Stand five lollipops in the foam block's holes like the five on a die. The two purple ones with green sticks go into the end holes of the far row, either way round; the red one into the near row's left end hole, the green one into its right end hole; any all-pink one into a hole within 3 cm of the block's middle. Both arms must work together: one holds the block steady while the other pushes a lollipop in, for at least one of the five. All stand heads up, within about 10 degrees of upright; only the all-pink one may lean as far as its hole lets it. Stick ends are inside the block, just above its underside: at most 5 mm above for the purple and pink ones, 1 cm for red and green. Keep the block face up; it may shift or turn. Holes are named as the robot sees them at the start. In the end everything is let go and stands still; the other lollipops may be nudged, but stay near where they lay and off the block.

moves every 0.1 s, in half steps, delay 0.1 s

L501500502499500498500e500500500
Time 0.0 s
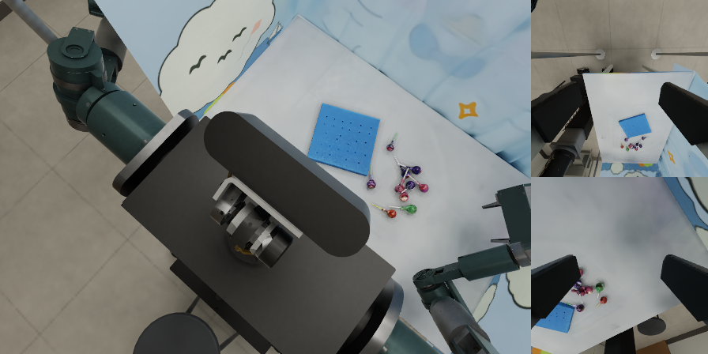C575 R651718276501600502510502401080e599703239 L460670403499600497566503575080e424673399

L511498509496496493500e502502499
L521494516494492484500e505504496
L529492522491488476500e506506495
L534490531488482471500e506510492
L539488540486480465500e508512491
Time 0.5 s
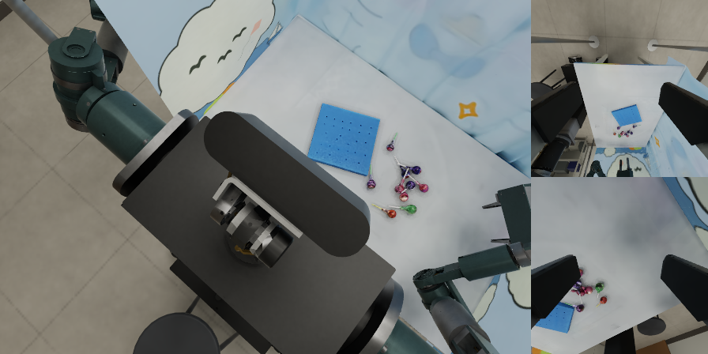C575 R651718276501600502510502401080e599703239 L465669407514599492560498580080e425675398

L541486549482476460500e508514488
L537486560477472457500e510516487
L534486571474468454500e510518484
L527490582472464451500e509520482
L516496591468462449500e507522481
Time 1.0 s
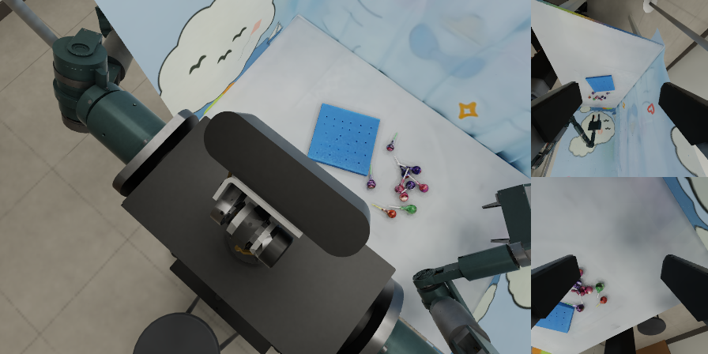C575 R651718276501600502510502401080e599703239 L476665424556581483535495594080e428679394

L504508598463458450500e506522479
L492522606462456451500e505524478
L481540608459456451500e503524476
L471560608454454452500e502526475
L461580603451454455500e499526474
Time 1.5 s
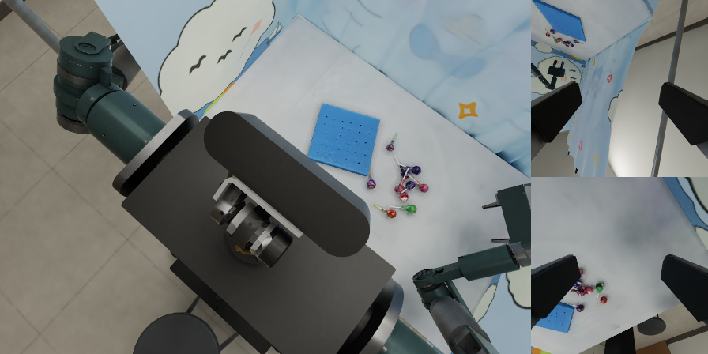C575 R651718276501600502510502401080e599703239 L473673456594535496493528596080e429686387

L455600593451454457500e497526474
L450618581449454462500e497528471
L449632567448456463500e492526472
L455642549449460464500e491526471
L459650532450462466500e491526471
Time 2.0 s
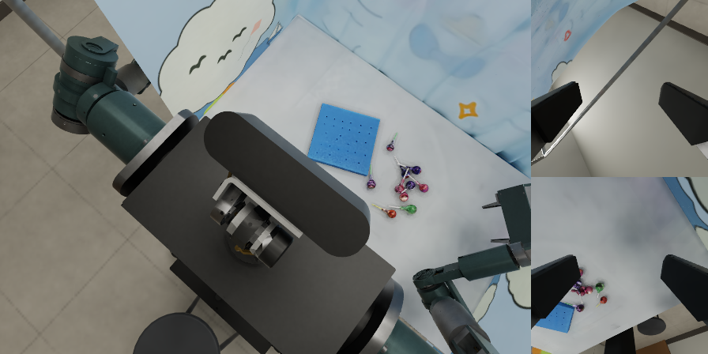C575 R651718276501600502510502401080e599703239 L461702476596506526477571567080e428693380

L464650517453464469500e490524469
L471644503456468472500e490524469
L479634494457470474500e490522472
L486622486461472475500e492520472
L490610479466478479500e489518475
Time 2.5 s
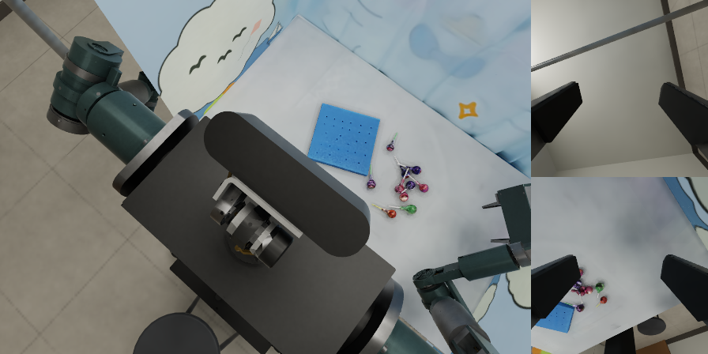C575 R651718276501600502510502401080e599703239 L452742478583499555486596523080e426699372

L495592478472482482500e489514478
L496574480477484485500e495514478
L500558482480488488500e499512483
L501538489487490490500e501508486
L503520495493494495500e499504493
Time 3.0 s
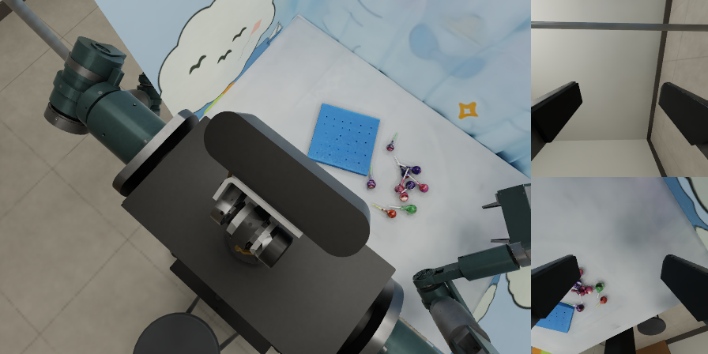C575 R651718276501600502510502401080e599703239 L451764472574503568499600497080e423703367

L503504500e500502497
L504498502
L503498503
L503498503
L501498504
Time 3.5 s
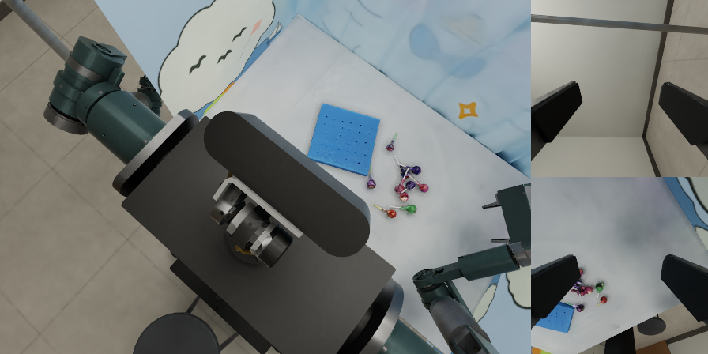C575 R651718276501600502510502401080e599703239 L451766472572503569500600495080e424704366

L503496503
hold
hold
L500506500e493500501
L503524495494500502500e492502496
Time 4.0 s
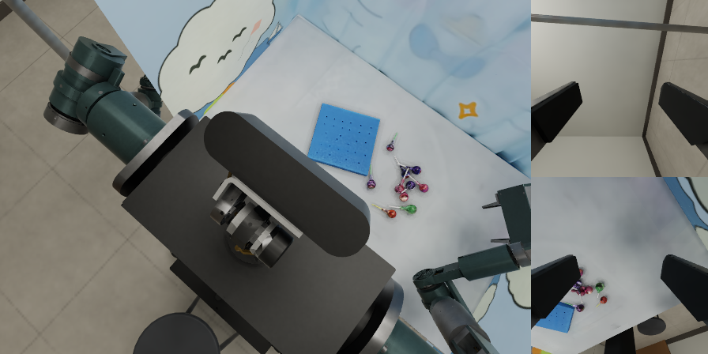C575 R651718276501600502510502401080e599703239 L452767471573504568500600494080e423704365

L505548488485498504500e500508487
L508576475478496508500e500510482
L507596465471494509500e499514474
L509616448465496511500e495514473
L506632432461494512500e496514470
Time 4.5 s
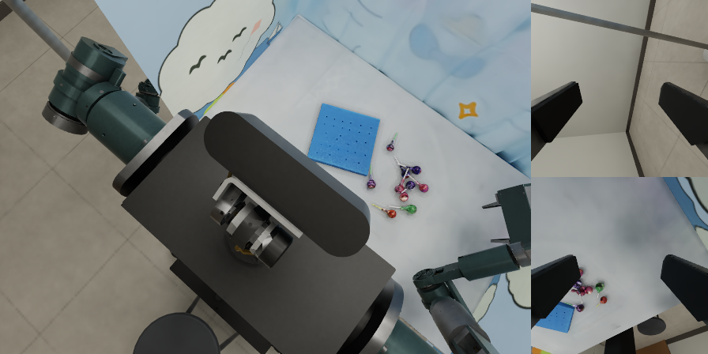C575 R651718276501600502510502401080e599703239 L452785466569522569494597475080e422706362

L500644416458492515500e494516465
L492650397456490519500e494518458
L484656375453488521500e494518453
L480660349450490524500e490516454
L468650334451488526500e490514454
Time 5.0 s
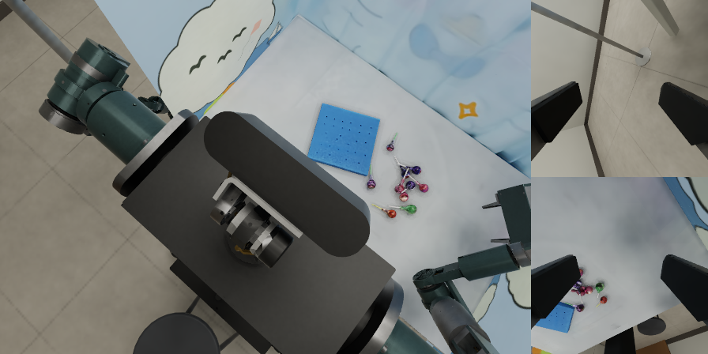C575 R651718276501600502510502401080e599703239 L449832434552566554482571432080e419710351

L458640316451490528500e491514452
L448626301450490531500e490512451
L440608295455488533500e492510450
L432588288459490535500e489508452
L429568288460494533500e485506455
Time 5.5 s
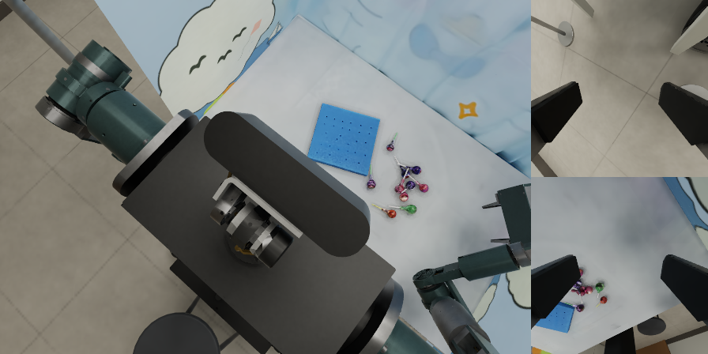C575 R651718276501600502510502401080e599703239 L433865380522595521476526406080e416713338

L425546299463492534500e490504457
L425530312467494533500e493504461
L427514326472496532500e497502466
L434502347476498528500e496502470
L446496373480498522500e495500473
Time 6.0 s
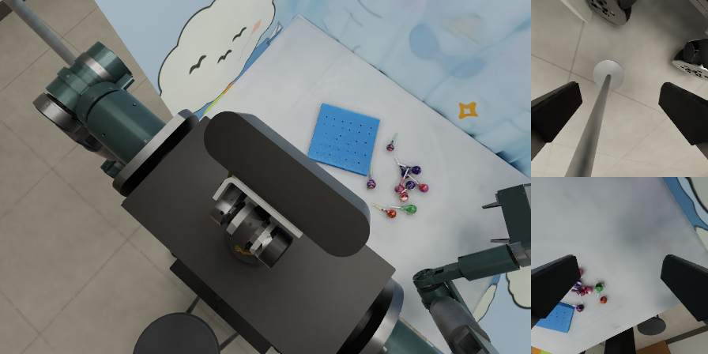C575 R651718276501600502510502401080e599703239 L415872334493600494479493402080e413714329

L455492400484500519500e499500477
L468490430490500513500e494500484
L481494461494500508500e497500490
L495498488e505500496
L500500500
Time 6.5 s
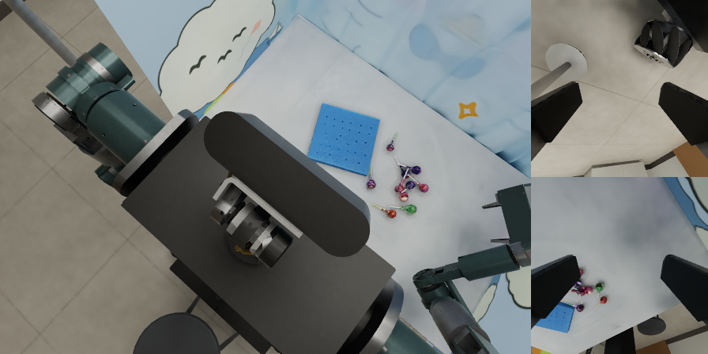C575 R651718276501600502510502401080e599703239 L405870313480596483481479404080e412714324

hold
hold
hold
L496502498e502500496
L479502491503494500500e500500487
L456500482505490503500e492498475
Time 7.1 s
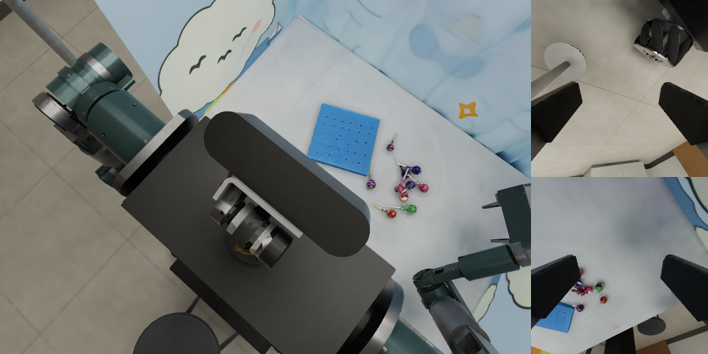C575 R651718276501600502510502401080e599703239 L404870313480597483483480404080e412714322

L432500471505484506500e494498465
L418496467507482505500e497496456
L409492469512480505500e489494447
L400484472517476504500e487490438
L404476482518478500500e480484433
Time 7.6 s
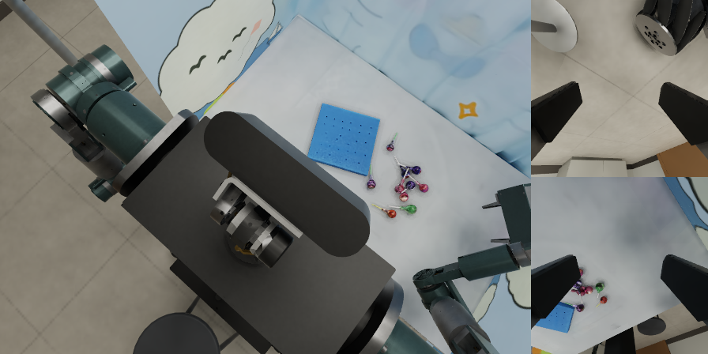C575 R651718276501600502510502401080e599703239 L384869306479597488501488401080e410712311

L408466493521478498500e478480427
L421454506525478492500e483474418
L446442519528478487500e483468412
L469430531529482481500e485460411
L502420540528484474500e486454412
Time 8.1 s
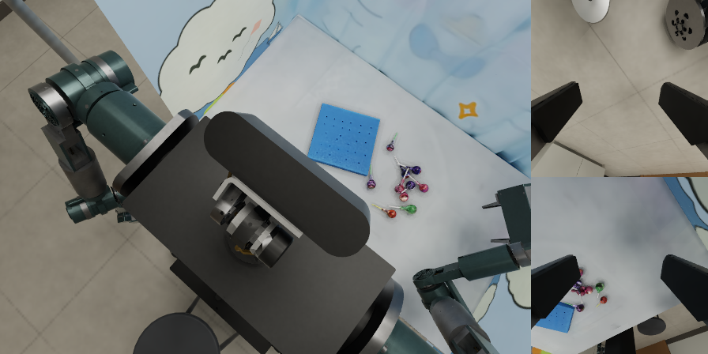C575 R651718276501600502510502401080e599703239 L365857309489599509524511403080e406706290

L534406547527484467500e488448411
L570394549526488460500e490442414
L597380544524490454500e491438418
L623368538520494449500e495434423
L641354531516496445500e498432429
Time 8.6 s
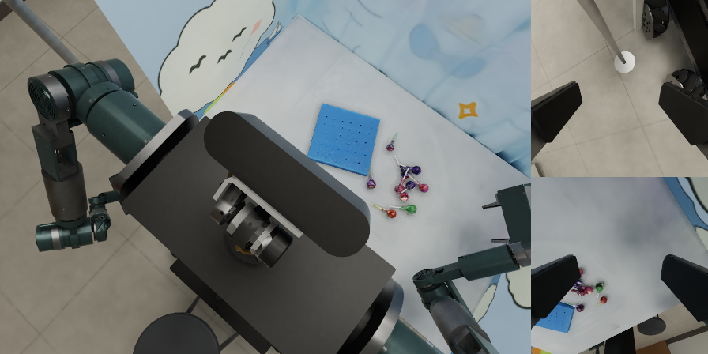C575 R651718276501600502510502401080e599703239 L387824325529589536545520413080e403689266

L651342522511498441500e498430436
L649334513509500443500e502432443
L646330503506500442500e504432449
L636330498503502445500e505436456
L620336493503504451500e508442462
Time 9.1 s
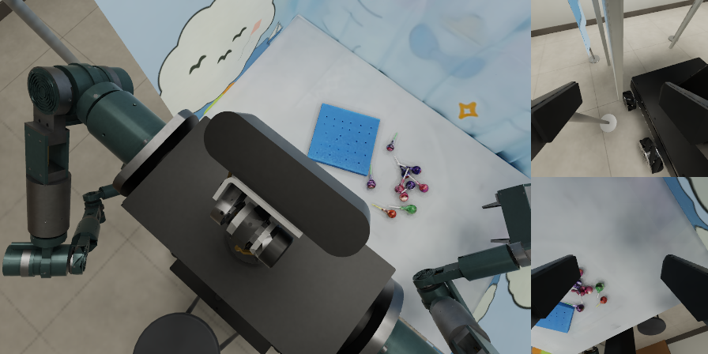C575 R651718276501600502510502401080e599703239 L424782329568560542552502414080e403673252

L602350490502506456500e508448469
L582368489500506463500e506456476
L563392491500504469500e506464482
L543422492499502477500e505474488
L523456496500502487500e504484492
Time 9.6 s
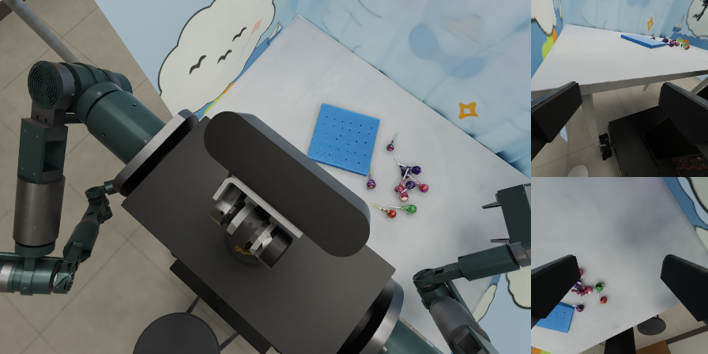C575 R651718276501600502510502401080e599703239 L449745326587530539545483412080e405661245

L509484498e503494497
L503496500
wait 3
L511500501e503502500
L539502503496508495500e502516506
L578504505494518490500e503538516
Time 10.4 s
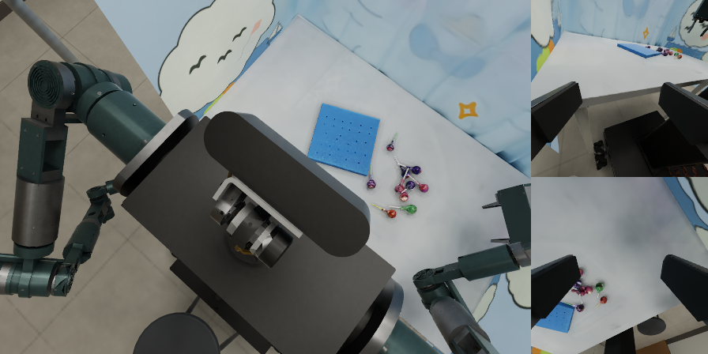C575 R651718276501600502510502401080e599703239 L453744325589528536542480412080e406663245

L610506510494524487500e505556525
L634504510493530488500e507568533
L651496512494534490500e510580543
L658490511496538493500e517588554
L658486511500542497500e523594567
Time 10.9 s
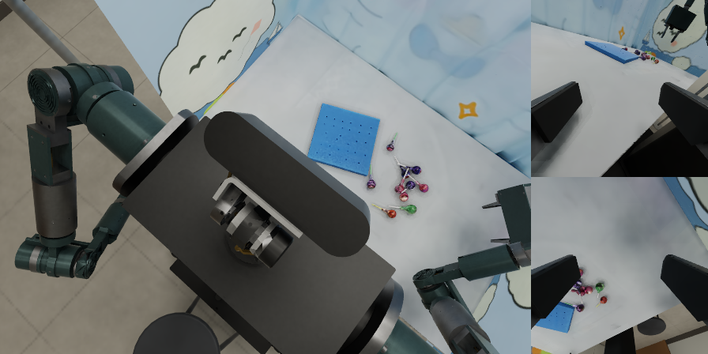C575 R651718276501600502510502401080e599703239 L486745327597521509516470406080e408677253

L653484515505540503500e527594576
L643482521511536509500e533588582
L630480527514532514500e536582590
L616480538520524517500e540572594
L602478547524518519500e543562595
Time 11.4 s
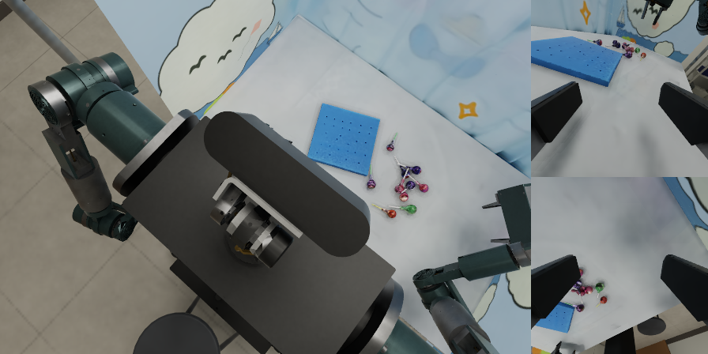C575 R651718276501600502510502401080e599703239 L527742332591534477484477404080e417701276

L590476555525512518500e544552593
L574474560527506517500e541540586
L560474559524502513500e536530577
L549472553522498510500e530522564
L535478541516498507500e521514547
